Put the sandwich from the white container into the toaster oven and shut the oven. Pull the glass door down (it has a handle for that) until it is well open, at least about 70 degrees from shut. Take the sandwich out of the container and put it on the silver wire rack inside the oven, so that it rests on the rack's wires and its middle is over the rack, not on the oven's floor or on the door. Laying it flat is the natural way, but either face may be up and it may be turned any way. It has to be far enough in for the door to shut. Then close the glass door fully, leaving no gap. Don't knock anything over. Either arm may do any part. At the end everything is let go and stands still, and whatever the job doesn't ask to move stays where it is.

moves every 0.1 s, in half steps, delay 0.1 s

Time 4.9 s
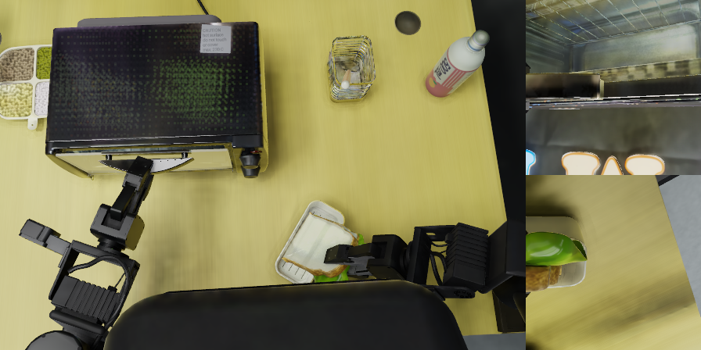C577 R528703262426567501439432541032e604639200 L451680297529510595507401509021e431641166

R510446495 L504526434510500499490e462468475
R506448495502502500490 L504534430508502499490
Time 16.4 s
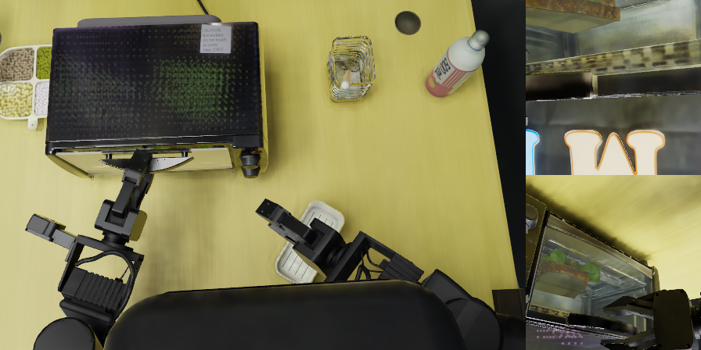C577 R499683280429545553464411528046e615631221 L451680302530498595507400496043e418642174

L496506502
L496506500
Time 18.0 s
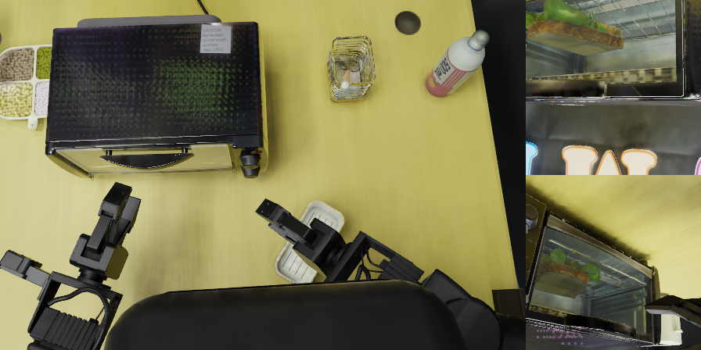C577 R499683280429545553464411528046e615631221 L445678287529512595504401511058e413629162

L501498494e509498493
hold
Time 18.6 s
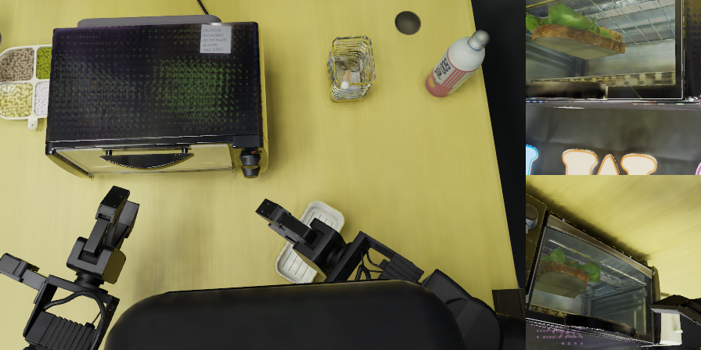C577 R499682280429545553464411528046e615631221 L445678286530514595504401513060e413628160

hold
hold
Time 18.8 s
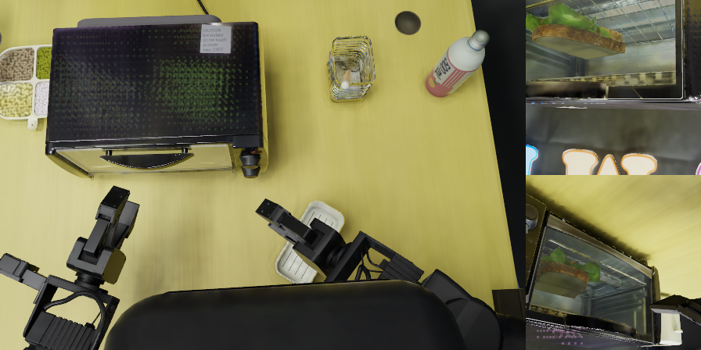C577 R499682280429545553464411528046e615631221 L445678286530514595504401513060e413628160

hold
hold
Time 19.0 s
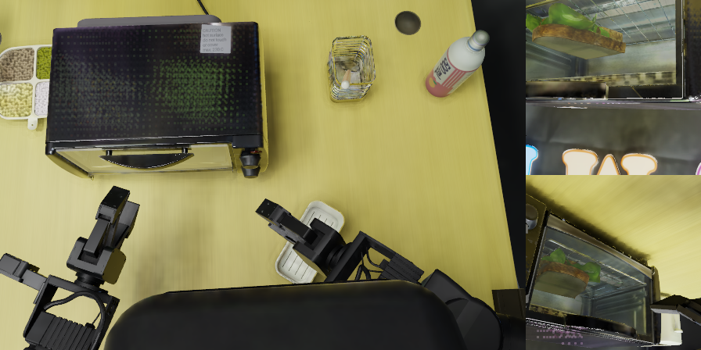C577 R499682280429545553464411528046e615631221 L445678286530514595504401513060e413628160

hold
hold
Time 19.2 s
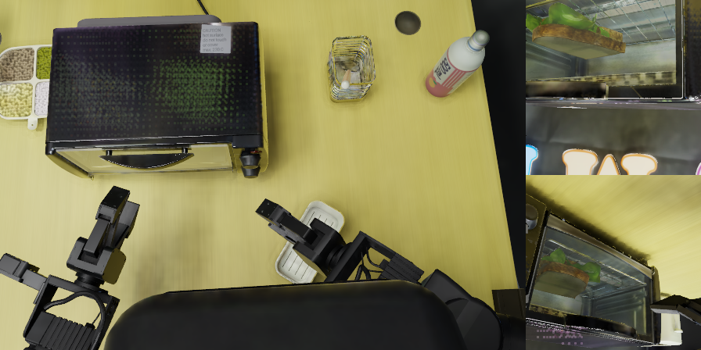C577 R499682280429545553464411528046e615631221 L445678286530514595504401513060e413628160

hold
hold
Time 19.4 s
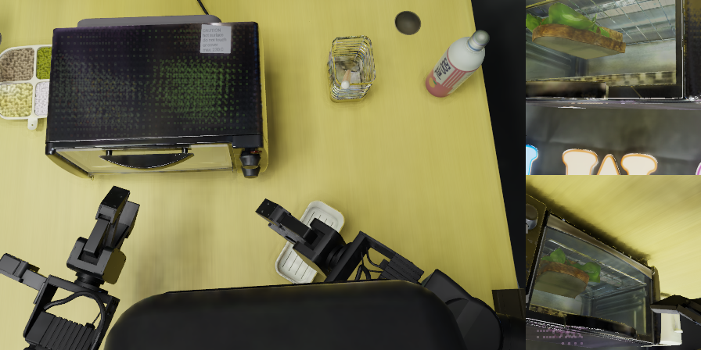C577 R499682280429545553464411528046e615631221 L445678286530514595504401513060e413628160

done
